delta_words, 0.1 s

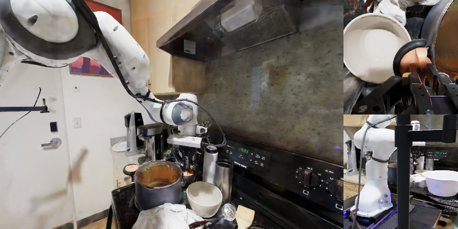R 71 327 575, 0 100 -2, -92 1 38, 21. Camera 499, 0 12 99, 100 0 0

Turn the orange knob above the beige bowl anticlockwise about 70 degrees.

R left 6 up 17 near 2 tipaway 1 cw 1 open 18
